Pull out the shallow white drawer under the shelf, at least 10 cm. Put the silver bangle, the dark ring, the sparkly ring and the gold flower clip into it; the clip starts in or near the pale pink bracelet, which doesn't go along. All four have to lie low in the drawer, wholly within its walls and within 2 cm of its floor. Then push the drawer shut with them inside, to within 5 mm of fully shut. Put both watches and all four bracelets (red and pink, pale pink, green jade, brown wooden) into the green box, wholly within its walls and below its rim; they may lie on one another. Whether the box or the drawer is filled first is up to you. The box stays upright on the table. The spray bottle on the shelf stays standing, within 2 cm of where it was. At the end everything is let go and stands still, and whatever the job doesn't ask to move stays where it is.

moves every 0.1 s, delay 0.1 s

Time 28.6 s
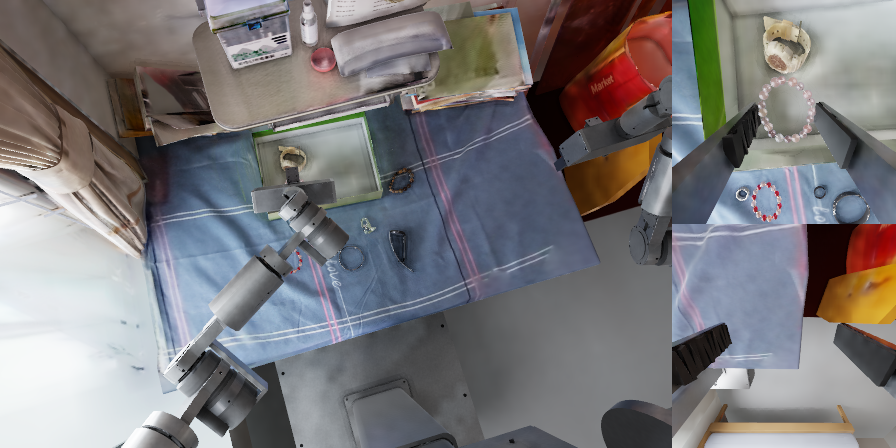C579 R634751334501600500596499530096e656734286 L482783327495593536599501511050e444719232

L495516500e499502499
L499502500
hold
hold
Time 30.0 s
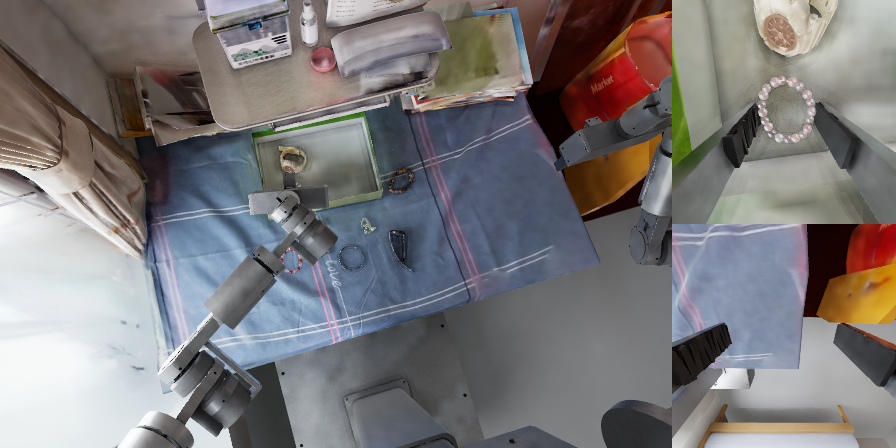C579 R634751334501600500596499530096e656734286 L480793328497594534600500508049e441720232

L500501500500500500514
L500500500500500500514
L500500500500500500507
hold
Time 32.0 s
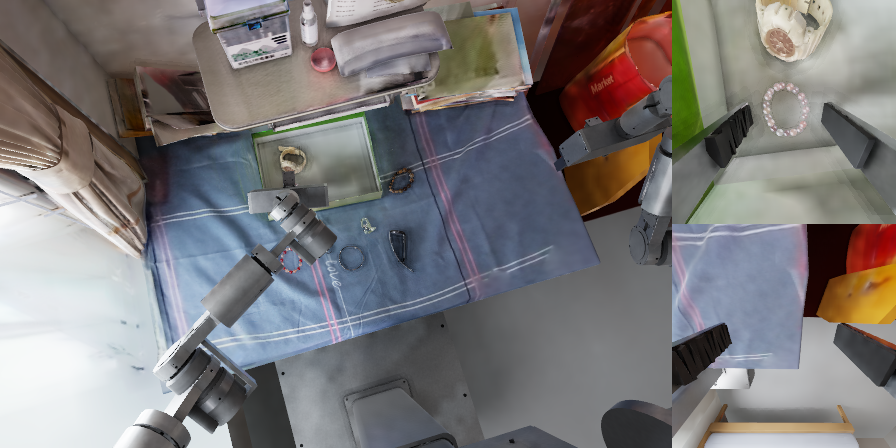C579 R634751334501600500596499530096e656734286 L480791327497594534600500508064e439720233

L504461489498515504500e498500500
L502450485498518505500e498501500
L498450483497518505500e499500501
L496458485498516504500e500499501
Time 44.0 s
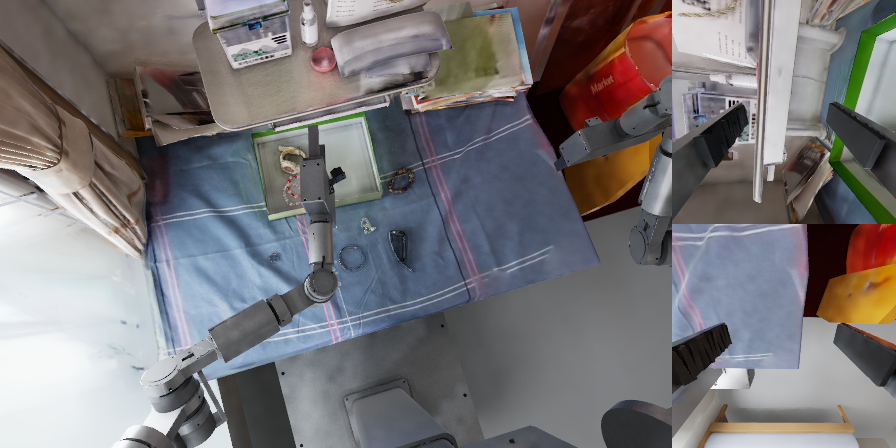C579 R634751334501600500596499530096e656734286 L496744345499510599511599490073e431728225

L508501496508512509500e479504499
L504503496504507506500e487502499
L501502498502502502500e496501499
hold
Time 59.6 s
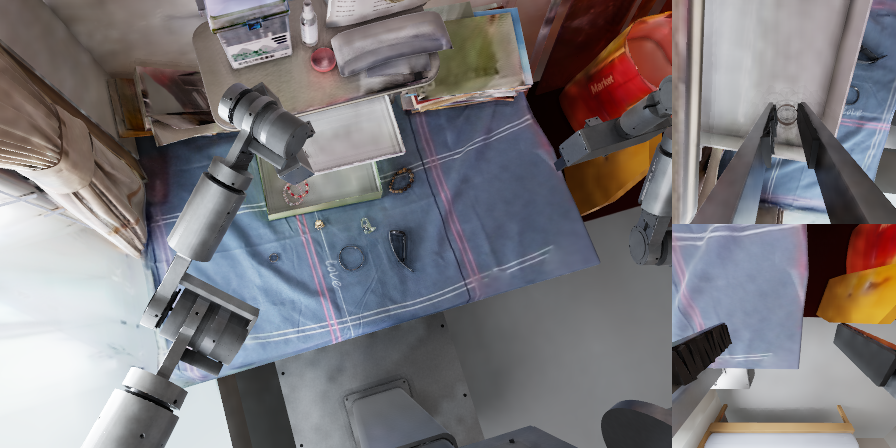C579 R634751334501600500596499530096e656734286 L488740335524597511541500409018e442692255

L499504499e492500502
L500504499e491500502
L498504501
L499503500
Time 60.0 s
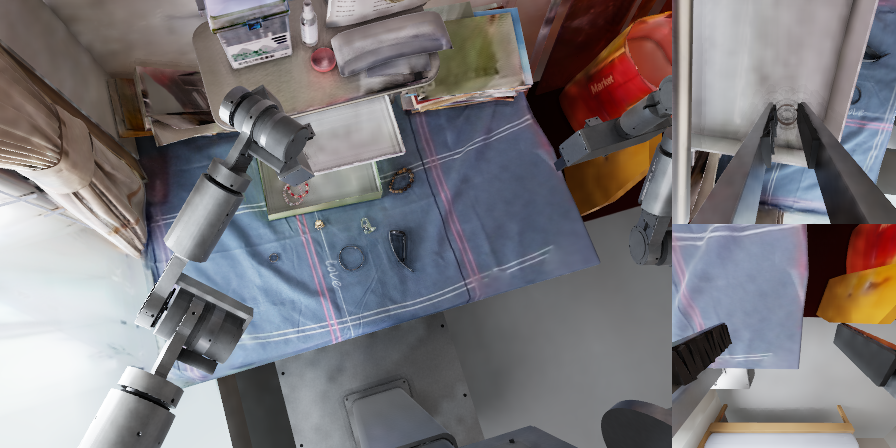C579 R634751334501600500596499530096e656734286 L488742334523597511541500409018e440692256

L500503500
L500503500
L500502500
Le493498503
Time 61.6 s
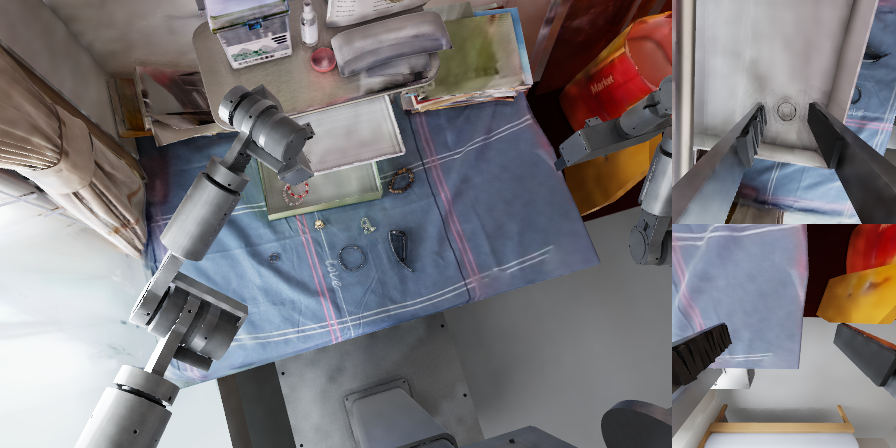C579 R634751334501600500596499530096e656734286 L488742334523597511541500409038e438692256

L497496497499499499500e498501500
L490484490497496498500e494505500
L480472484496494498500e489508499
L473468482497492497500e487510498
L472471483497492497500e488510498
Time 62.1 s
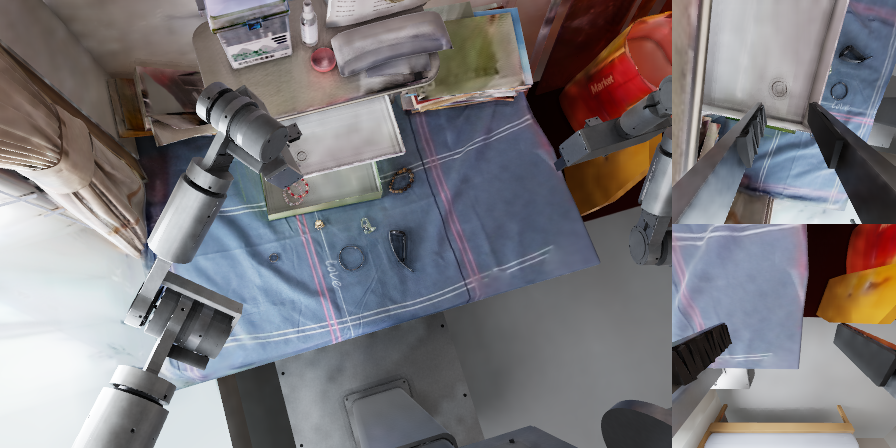C579 R634751334501600500596499530096e656734286 L482733329525596508548495412038e435694256

L480482488498495498500e492506499
L493494496e497503499
L499500500
hold
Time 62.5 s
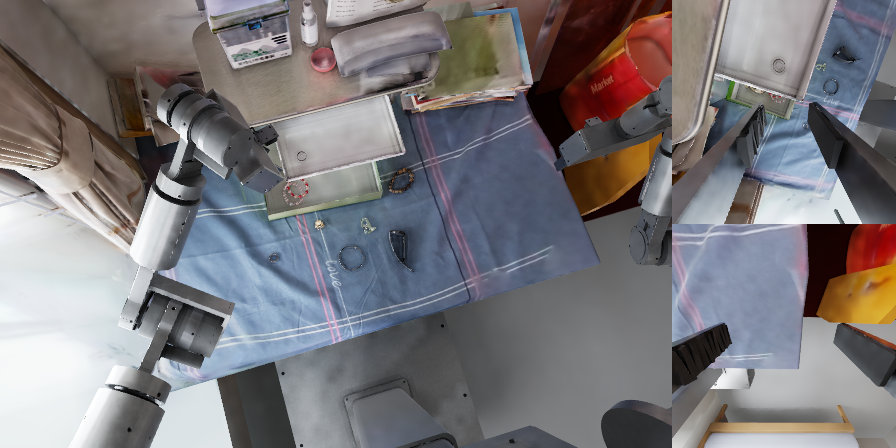C579 R634751334501600500596499530096e656734286 L475726325527596508553492416038e432697255

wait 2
L500508498500498501500e501506496
L499532492499494502500e503523485
L497560482499490503500e504542470
L496579470499486504500e505555455
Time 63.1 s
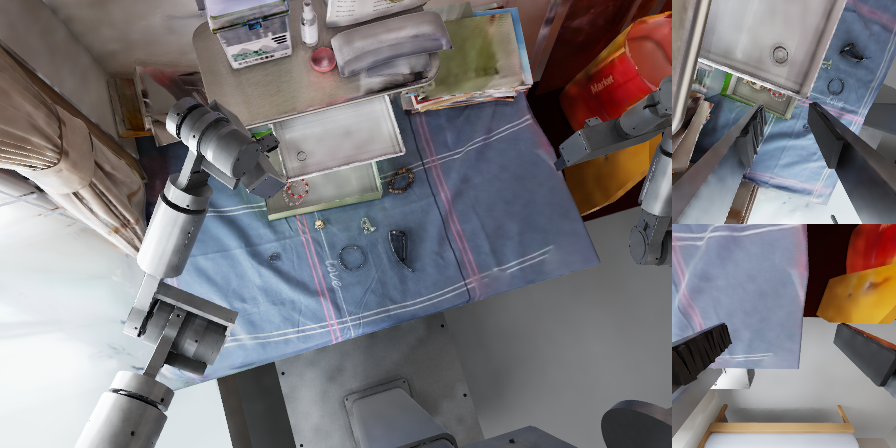C579 R634751334501600500596499530096e656734286 L474736323524597509559493420038e433704250

L495588458498484504500e505559442
L493586449498484504500e505556434
L491578444499485505500e504548430
L491564445499488504500e503538434
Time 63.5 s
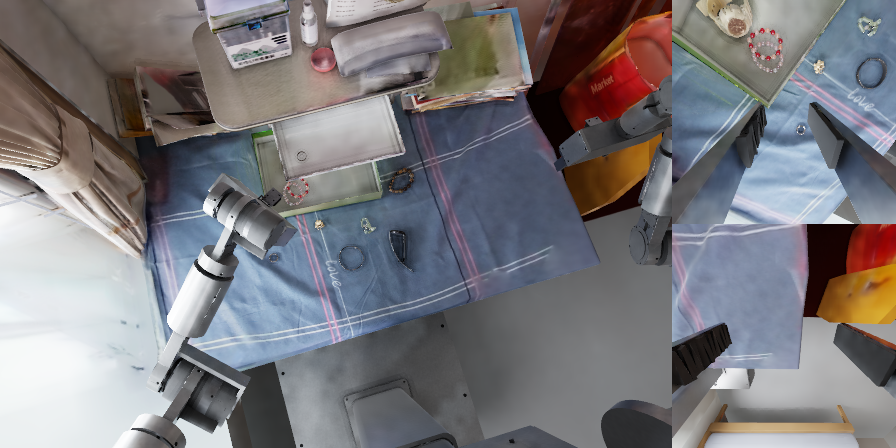C579 R634751334501600500596499530096e656734286 L471772305515598514578497437038e435727226

L493546454499491503500e502526447
L496527472500494502500e500514467
L499510489e500505488
L500502497
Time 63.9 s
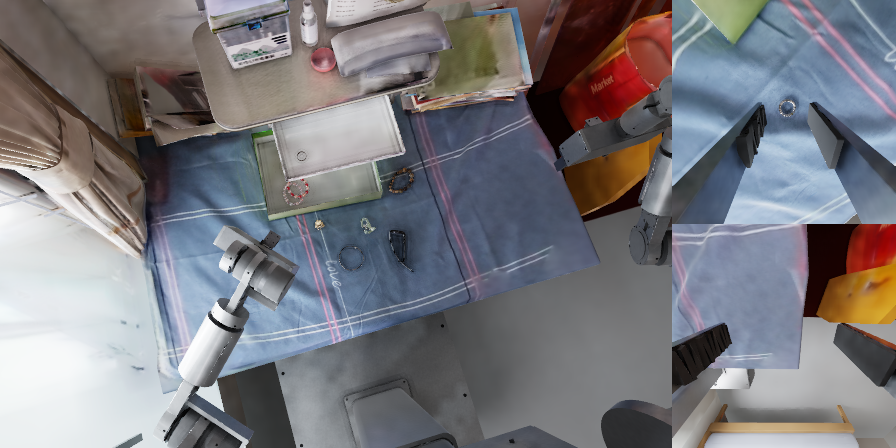C579 R634751334501600500596499530096e656734286 L468789289509598515585500447038e435737206

hold
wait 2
L500505500496500502500
L500509501492500504500
L501507502493500504500
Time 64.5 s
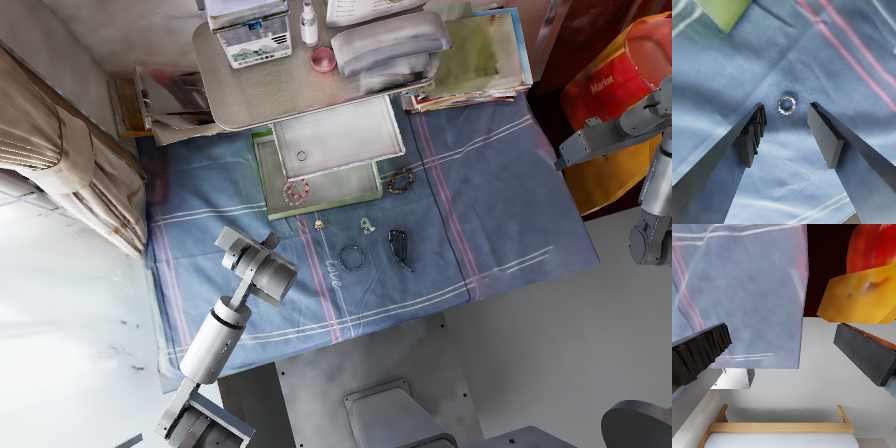C579 R634751334501600500596499530096e656734286 L468791289507599510585500447038e436736208

L501507501496500503500
L500508500497500502500e494496511
L500507500497500502500e492496511
L499506501498500502500
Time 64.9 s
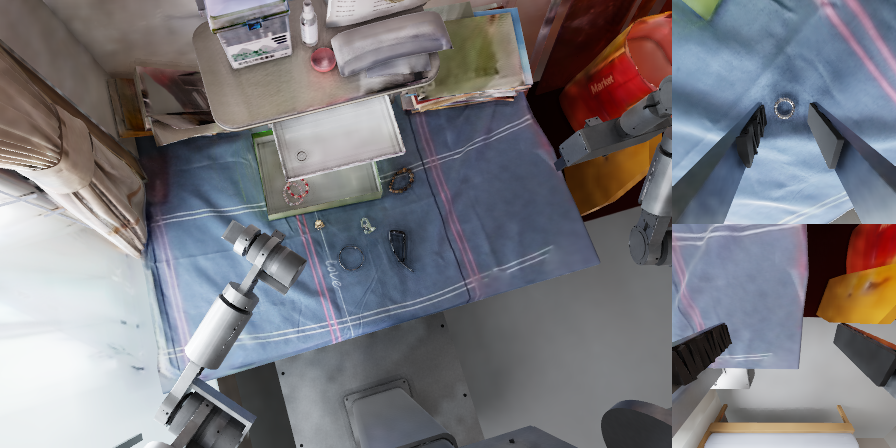C579 R634751334501600500596499530096e656734286 L468794289502600503585500447038e436734213

L500506501498500501500
L500506500498500501500
L500503500
L500501500499501500462e495498505
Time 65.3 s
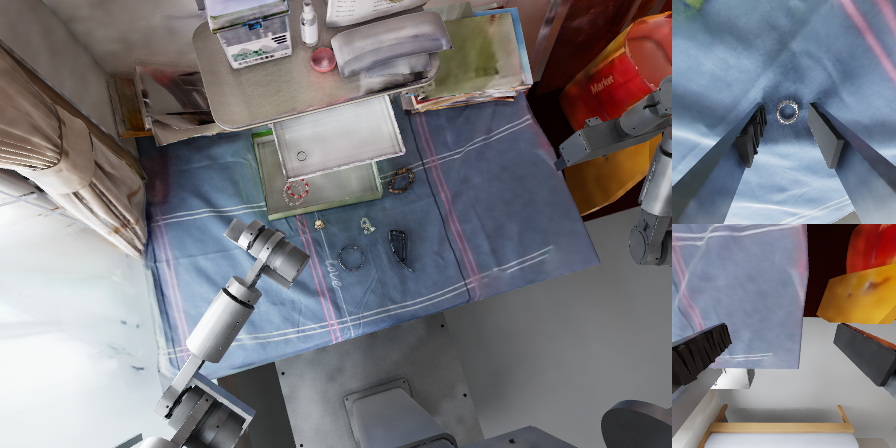C579 R634751334501600500596499530096e656734286 L468797289500600501585500447038e436733216

L500501500499501500462e495499504
L499500501500500501481
L500500500500500500481
L500500500500500500481
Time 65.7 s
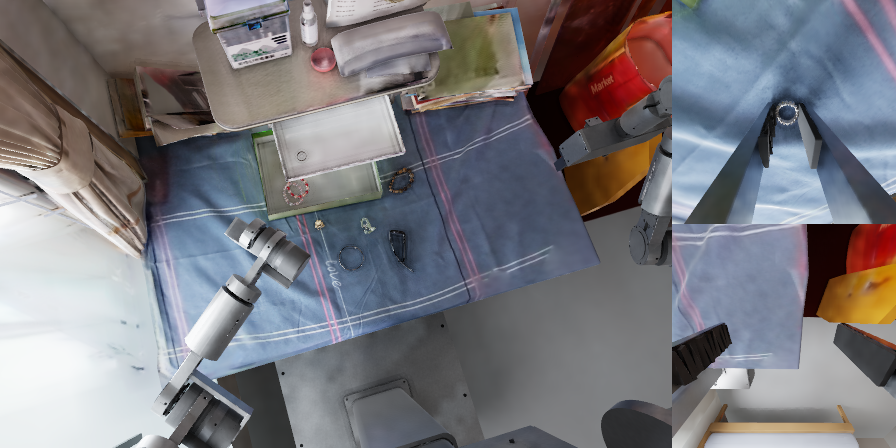C579 R634751334501600500596499530096e656734286 L468797289500600500585500447020e435732217

L500494500
L500488500
L501487501
L501491500
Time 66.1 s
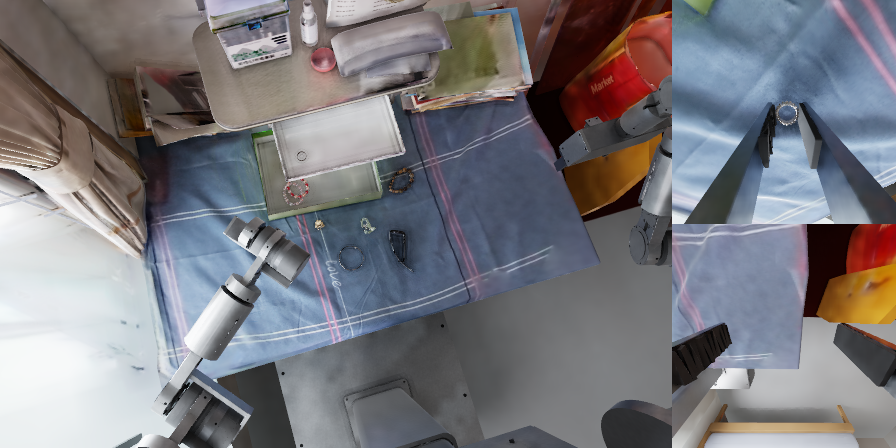C579 R634751334501600500596499530096e656734286 L468794289500600500584500446020e435732217

L500496500
Le494500503
Le494500502
hold
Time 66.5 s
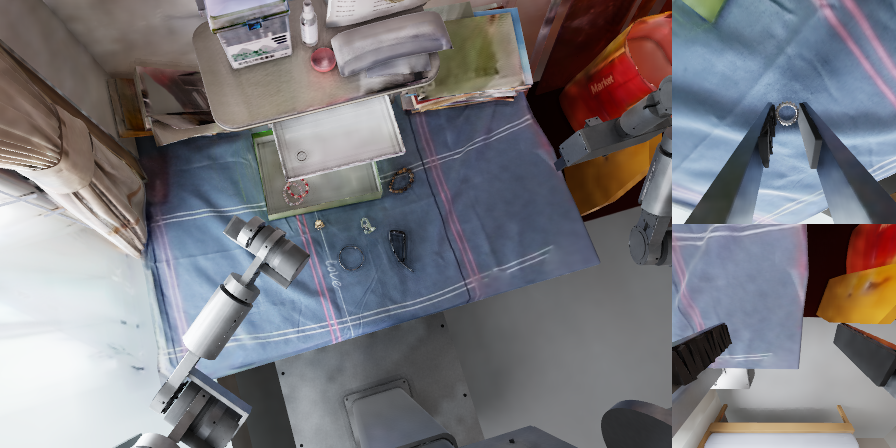C579 R634751334501600500596499530096e656734286 L468792289500600500584500446020e434732218

hold
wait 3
L505484511502500499490e504494508
L515443536506500497490e514479529
L525399557510500496490e524460548
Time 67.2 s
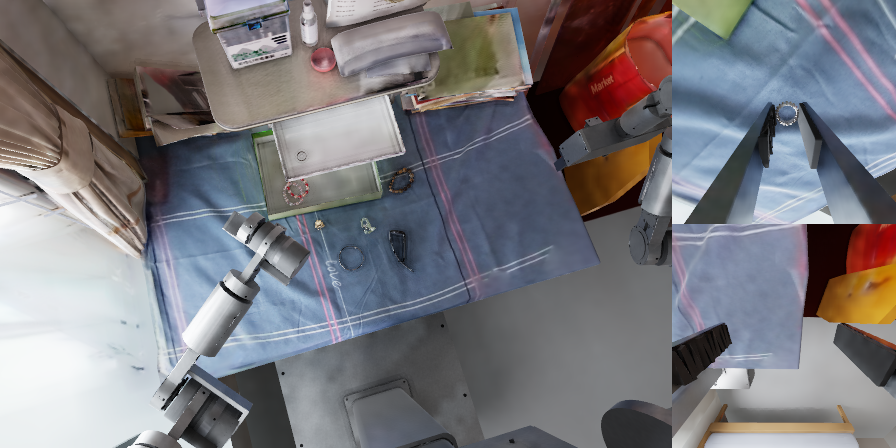C579 R634751334501600500596499530096e656734286 L470785293501600502585500447020e436728222

L528377558512501495490e528448554
L525385543511501495490e525449545
L517422525508501497490e516464528
L506470509503501499490e506486510
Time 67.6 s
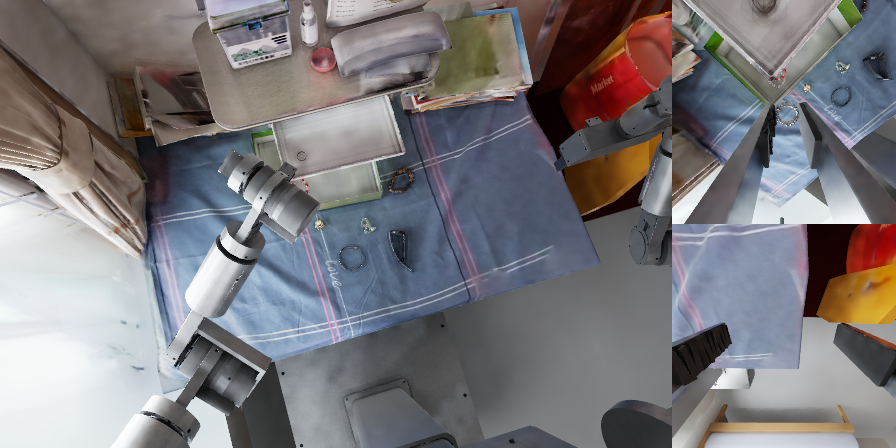C579 R634751334501600500596499530096e656734286 L480739313507598517584503446020e446711240

L501495501
hold
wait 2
L503501507501500499490e501498501
L512503523503500498490e503492506
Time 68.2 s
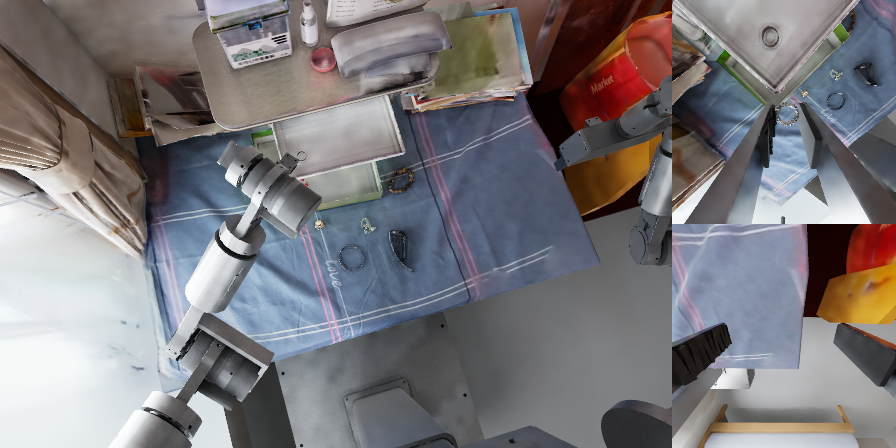C579 R634751334501600500596499530096e656734286 L481735315509598519584503446020e447707243

L520505538504500496490e504484511
L523507545505500495490e506480513
L521507545505499495490e506479512
L517505537504499495490e505481511
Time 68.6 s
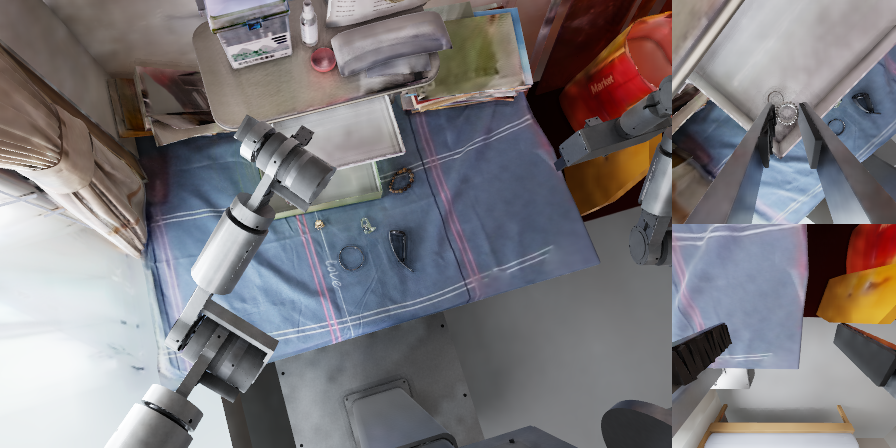C579 R634751334501600500596499530096e656734286 L490737332515595526584501446020e449701247

L510503522503500497490e503489506
L503501507e501496502
hold
hold
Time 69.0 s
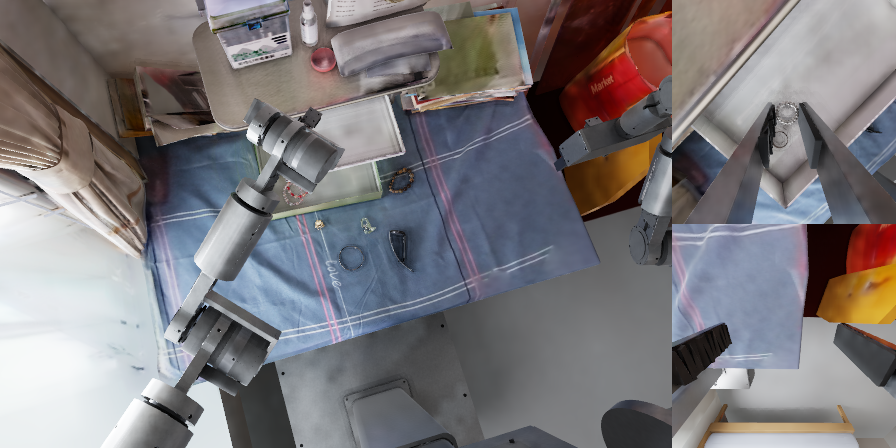C579 R634751334501600500596499530096e656734286 L494739340519594529585500447020e451696249

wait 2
L500503500
L500505500
L500506500
L500505500e490501503
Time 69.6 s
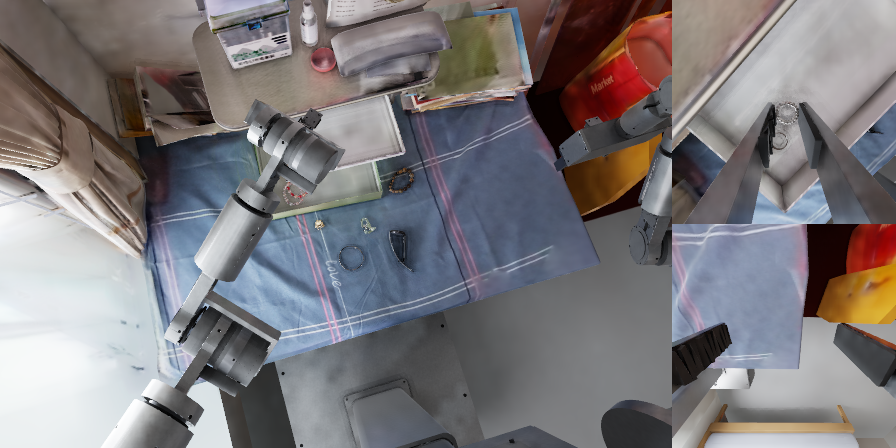C579 R634751334501600500596499530096e656734286 L494740340519594529584500446020e450697249

L499504499e488500504
L497504500
L500504500
L500504500
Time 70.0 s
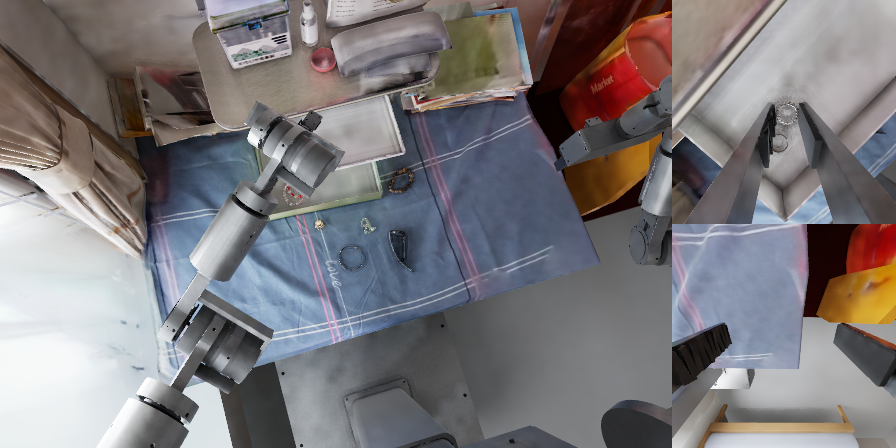C579 R634751334501600500596499530096e656734286 L494742340519594529584500446020e447697250

L500503500e491499504
L500503500e489498505
L497502501
L499501501500499500514
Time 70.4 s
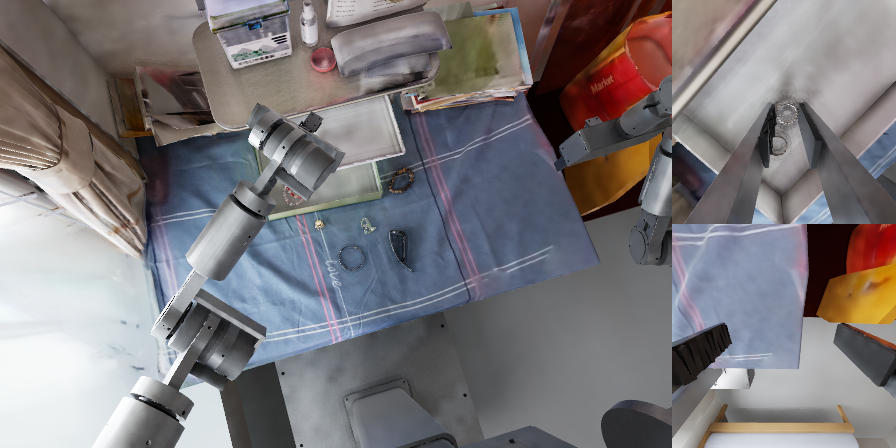C579 R634751334501600500596499530096e656734286 L494743340519594529584500446020e445697251

L500500500500500500514
L500500500500500500506
hold
hold
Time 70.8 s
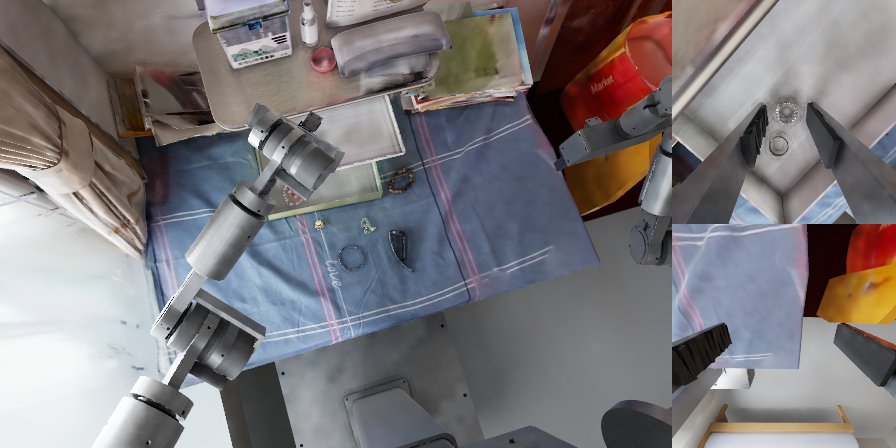C579 R634751334501600500596499530096e656734286 L494743340519594529584500447035e445697251

hold
L500495500500500500535
L500491500500500500535
L500494500500500500511
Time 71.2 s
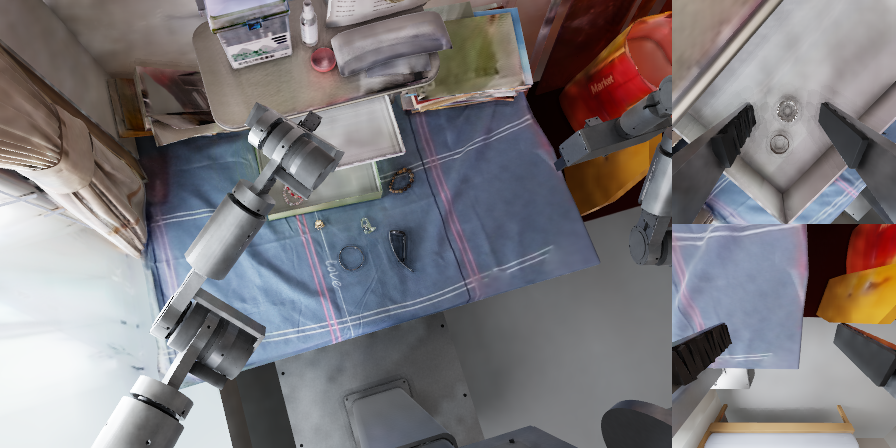C579 R634751334501600500596499530096e656734286 L494742340518594529585500447064e444697251

Le495497503
Le495498503
hold
hold
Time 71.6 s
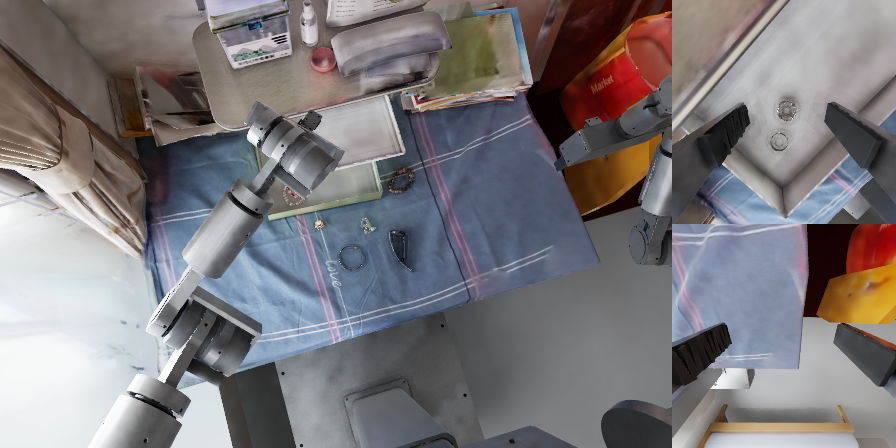C579 R634751334501600500596499530096e656734286 L494741340518594529585500447070e443696252

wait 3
L498497496500501500500e500502499
L492491487499503500500e498509495
L483485478498505500500e495516492
L474483474499506499500e494521489
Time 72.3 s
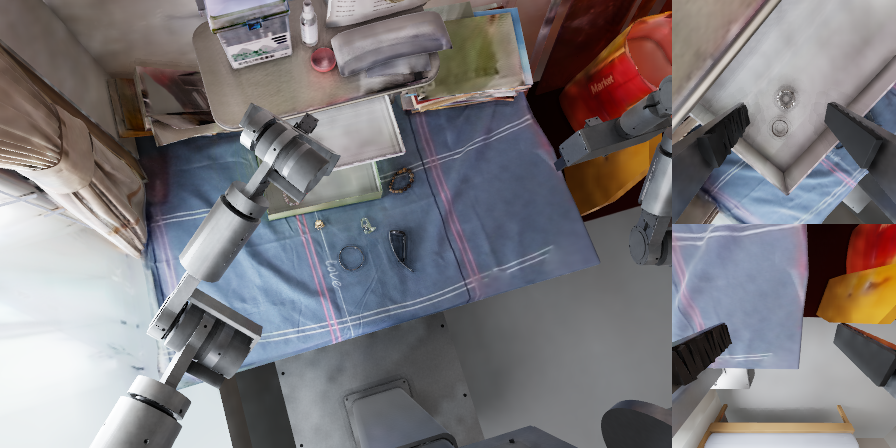C579 R634751334501600500596499530096e656734286 L491738336519594527583500444070e443699251

L471486475499504499500e494521488
L479492483e496513492
L492497495e499505497
hold
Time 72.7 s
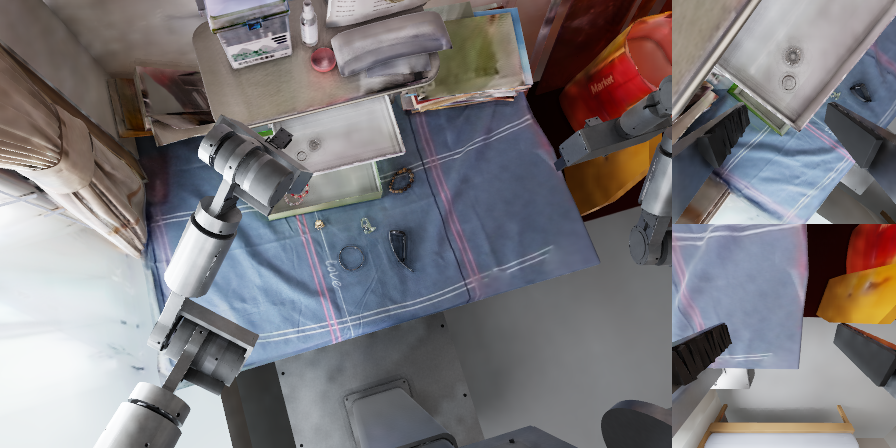C579 R634751334501600500596499530096e656734286 L481733328521595525580498440070e441705247

hold
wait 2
L498502497e498504497
L490509490e493513492
L479518481499499499500e487524484
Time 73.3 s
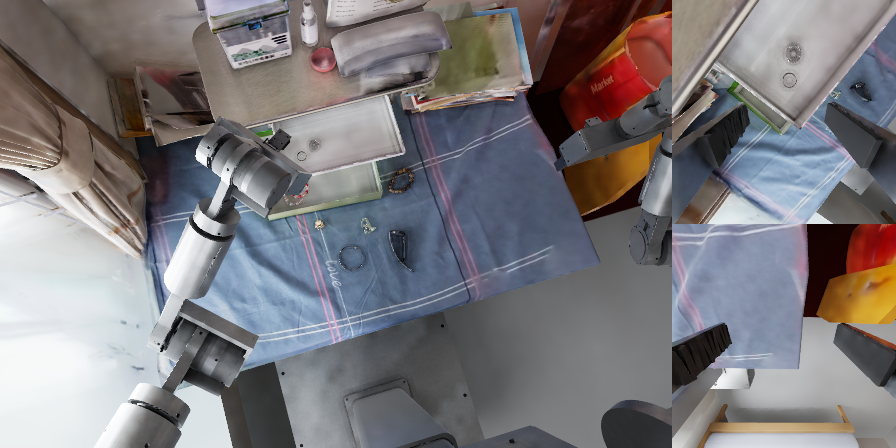C579 R634751334501600500596499530096e656734286 L480733326521595525580498440070e440708245

L470525472498498499500e483532476
L463529463498498500500e479537468
L457531455498498501500e475540461
L453531448499497501500e473539456
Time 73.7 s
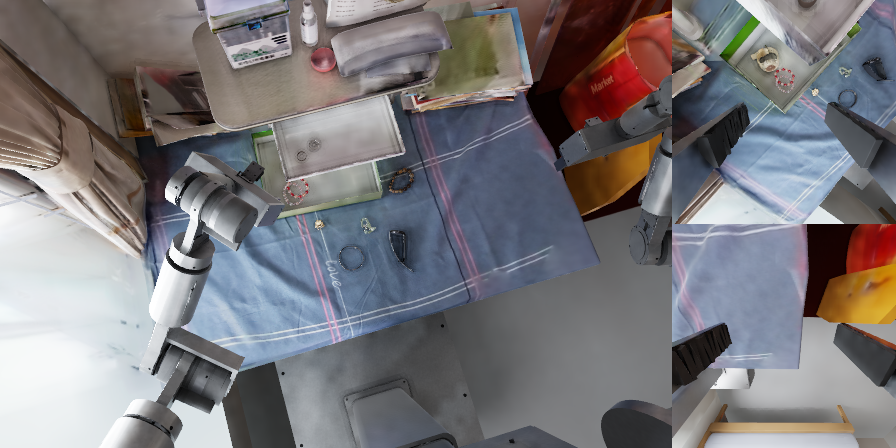C579 R634751334501600500596499530096e656734286 L465744313521595523581497442070e432721234

L452528444499497502500e472536452
L454523444498498503500e473530454
L459518447498498503500e475524456
L465513454499498502500e479518461
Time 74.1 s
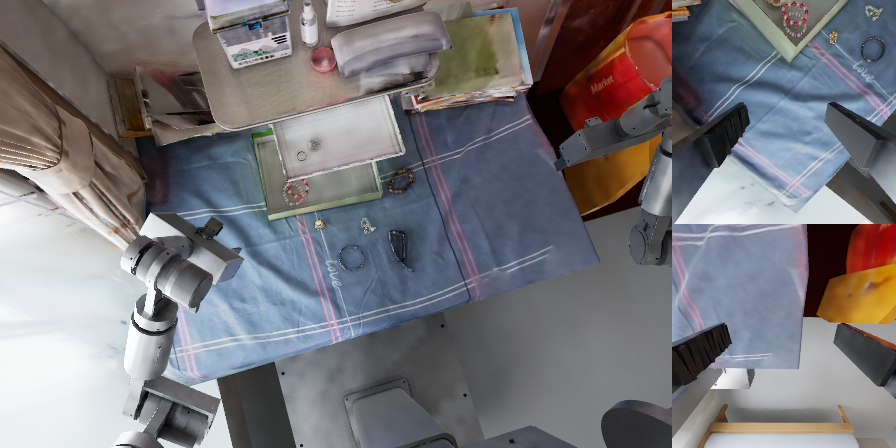C579 R634751334501600500596499530096e656734286 L445755289517596522584498445070e420735215

L474508464500499502500e484513469
L485504479e491507482
L494502493e497502494
hold
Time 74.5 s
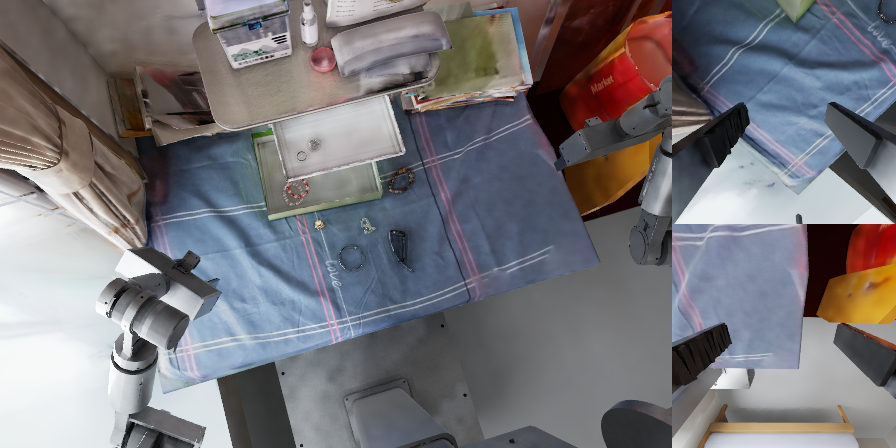C579 R634751334501600500596499530096e656734285 L435758276514596522584500446070e414741204

hold
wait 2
R489505499500499500500e493502497
R459518494500495500500e474507488
R422530485500490501500e451511476
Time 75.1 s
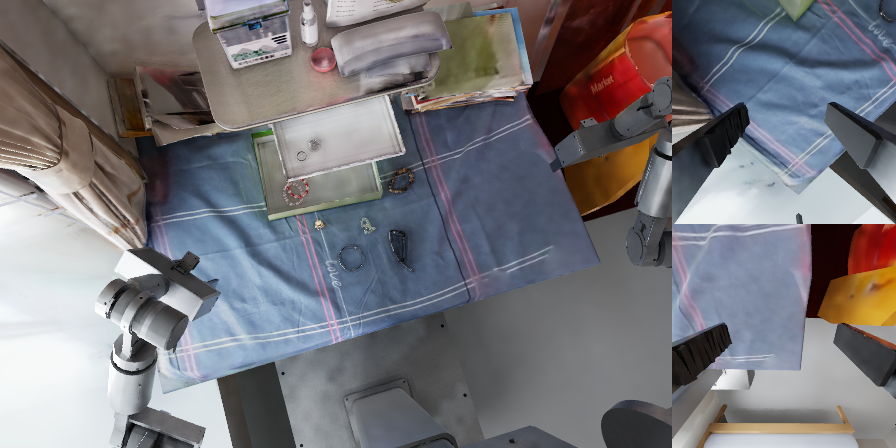C579 R629753333501600501595499531096e652735283 L435758276514597522584500446070e414741204

R392534473502486502500e435510465
R374529460504483503500e428506456
R369517449506482505500e429499452
R379504445507483506500e438494454
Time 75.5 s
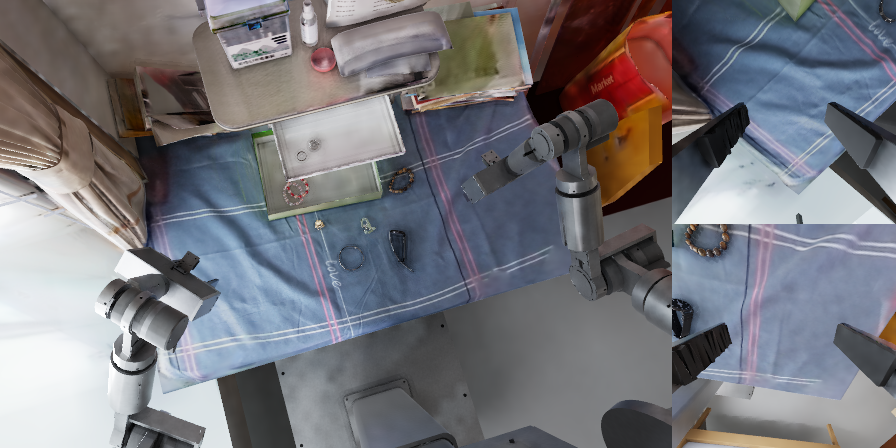C579 R581766321497600506586499551096e626738269 L435758276514597522584500446070e414741204

R404495450506486506500e453491462
R443493468504492504500e472493476
R480497487502497501500e490497491
R496499498
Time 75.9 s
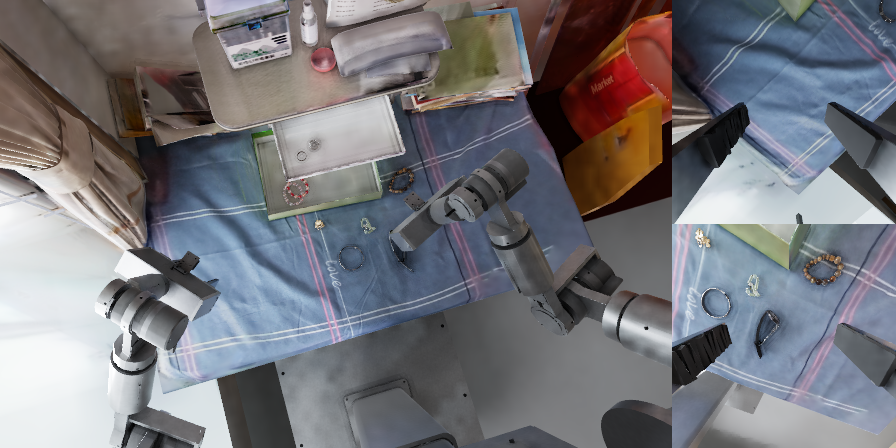C579 R547765305489599513576500565096e608735255 L435758276514597522584500446070e414741204

hold
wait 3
R497502499499499500500e499499500
R488507497498497499500e494497501
R476514495498494498500e488493502
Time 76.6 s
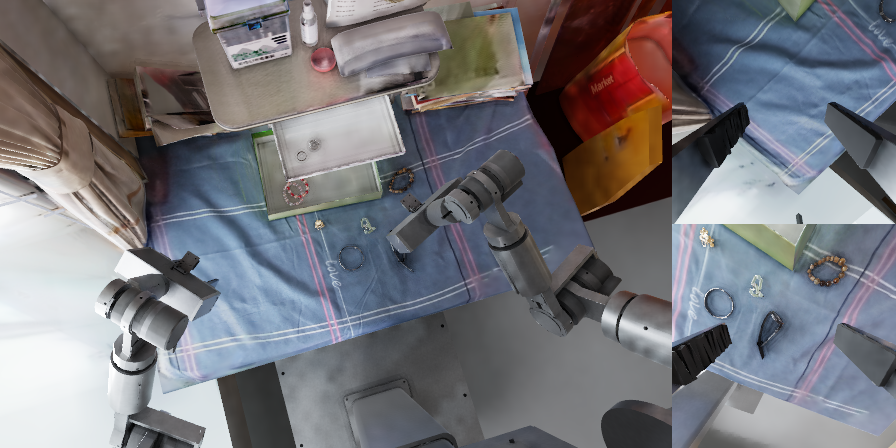C579 R545766304489599512575500566096e606735255 L435758276514597522584500446070e414741204

R467519492497491498500e483491502
R463522487497489497500e480488503
R461525484497488496500e478486503
R463527482496487496500e477484503
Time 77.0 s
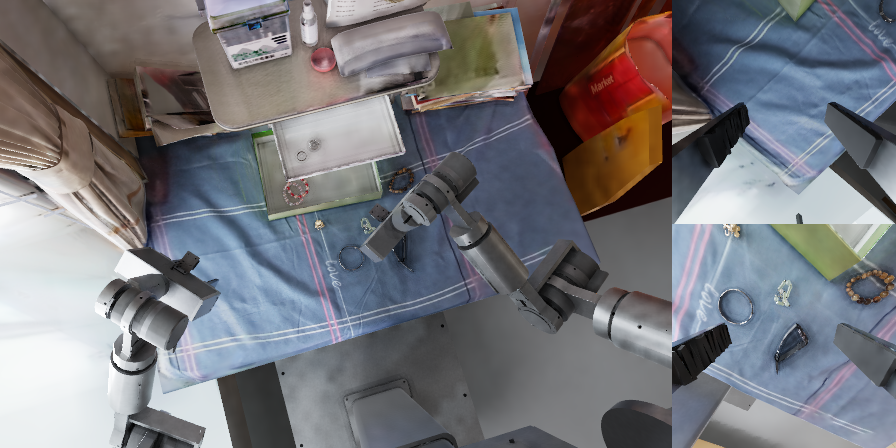C579 R530776300492599507565500576096e599730256 L435758276514597522584500446070e414741204

R467526480497488496500e478484502
R473523480498489496500e480485501
R480520482498491496500e483487501
R487515486498493497500e487490501
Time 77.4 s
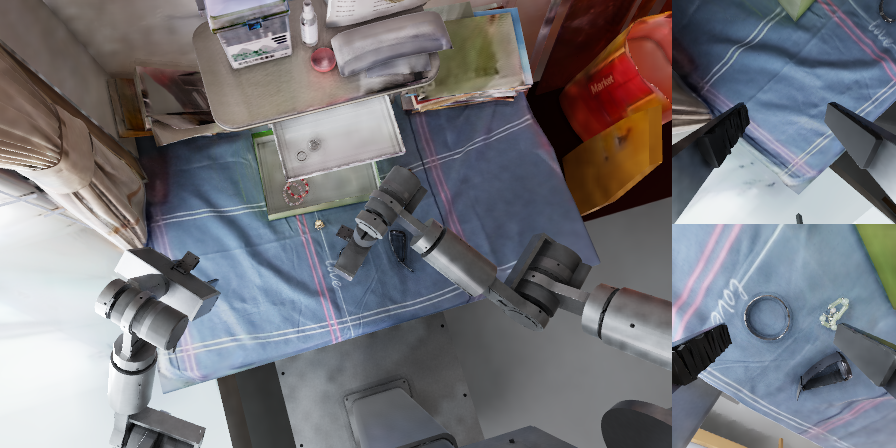C579 R517787292498600501551500586096e591724257 L435758276514597522584500446070e414741204

R493509492499496498500e493494501
R497503497e497498501
hold
hold
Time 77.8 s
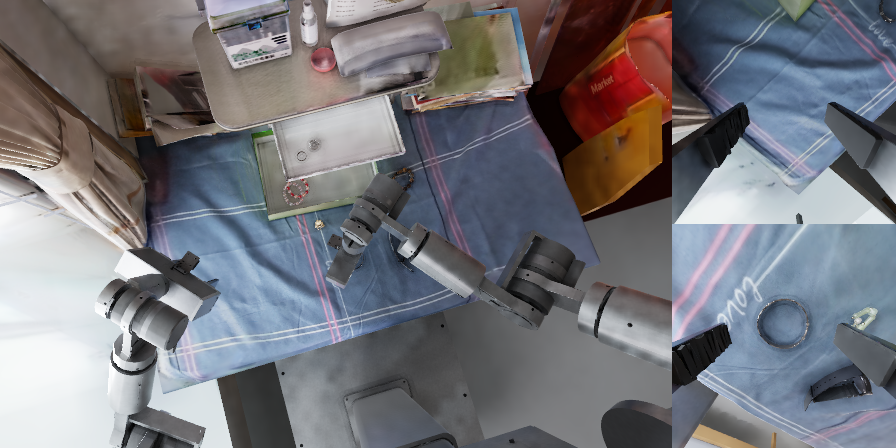C579 R514791289500600500547500589096e587722258 L435758276514597522584500446070e414741204

hold
hold
R500505500500500500479
R501509500500500500479
R501509500500500500494
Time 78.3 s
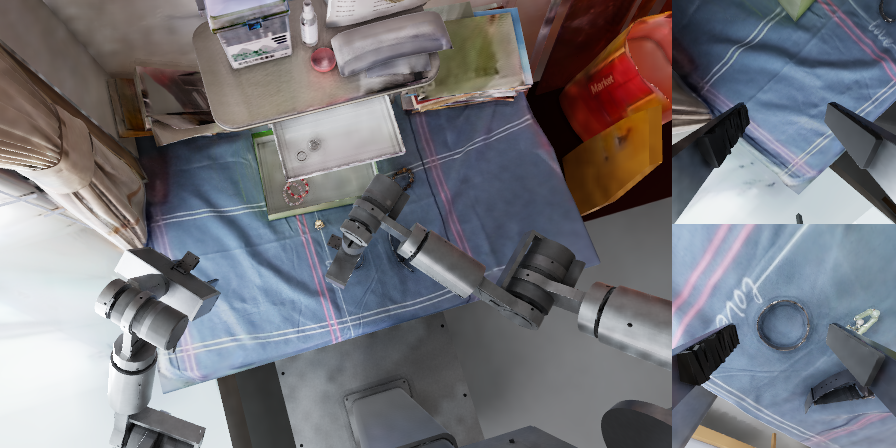C579 R514792289500600500547500589079e587722258 L435758276514597522584500446070e414741204

R501509500
R501508500
R501507500e504502507
R501506500e504502508
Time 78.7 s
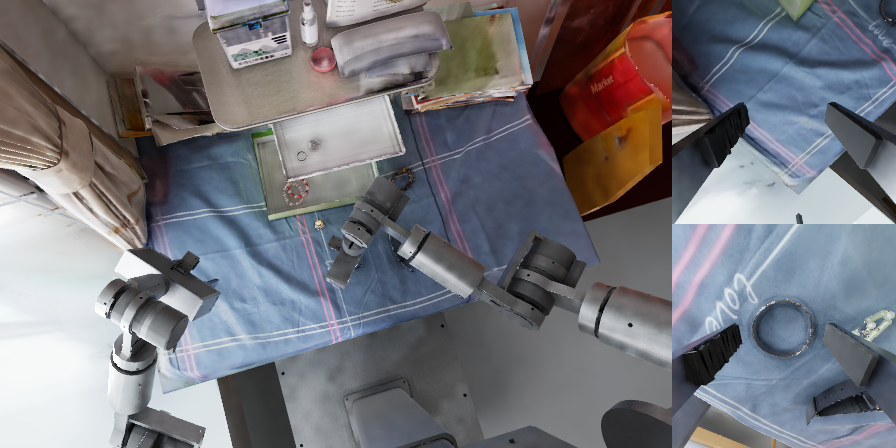C579 R514795289500600500547500589076e588722258 L435758276514597522584500446070e414741204

R502506502
R501504500
R500501500500500500460
R500500500500500500460
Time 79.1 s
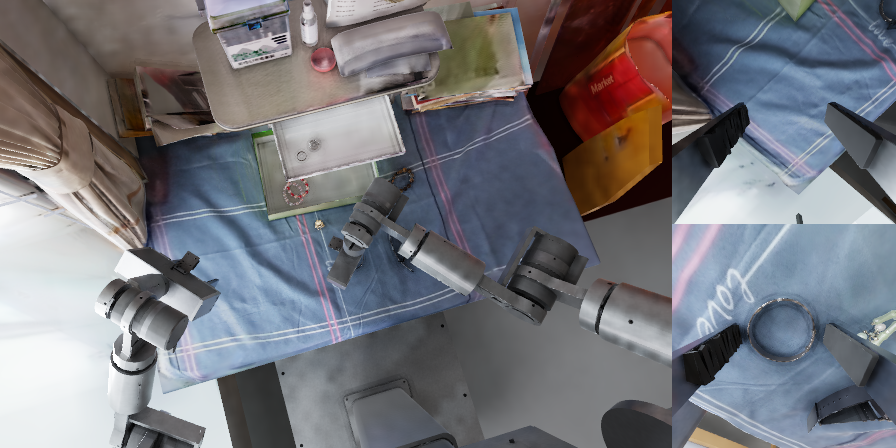C579 R514797289500600500546500589067e589723259 L435758276514597522584500446070e414741204

R500501500500500500460
R500500500500500500460
R500500500500500500460
R500494500
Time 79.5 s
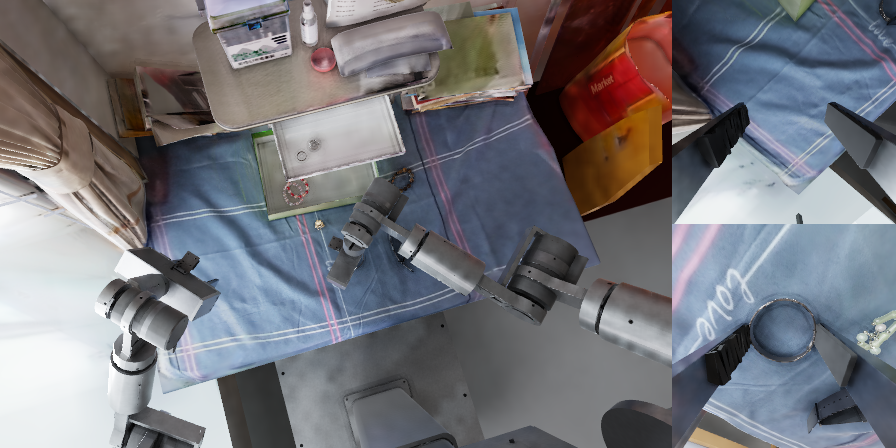C579 R514797289500600500546500589058e589723259 L435758276514597522584500446070e414741204

R500488500
R500487500
R500491500
R499497501e502500507
